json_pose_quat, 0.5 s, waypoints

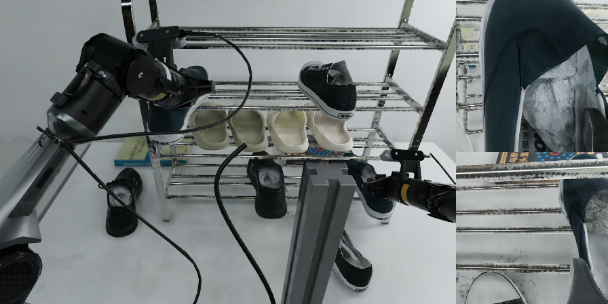R 368 -304 179, 86 9 -51, 5 -99 -9, 27. L 303 147 437, 80 -25 -55, -19 -97 16, 4. Camera -242 69 678, 83 0 -56, 1 -100 0
{"right": {"position": [0.368, -0.304, 0.179], "rotation": [0.053, -0.868, -0.001, -0.493], "gripper": 0.027}, "left": {"position": [0.303, 0.147, 0.437], "rotation": [0.117, 0.878, -0.046, 0.461], "gripper": 0.004}}

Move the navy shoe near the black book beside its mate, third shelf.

{"right": {"position": [0.368, -0.304, 0.181], "rotation": [0.053, -0.867, -0.001, -0.495]}, "left": {"position": [0.430, 0.144, 0.430], "rotation": [0.100, 0.880, -0.026, 0.464], "gripper": 0.000}}
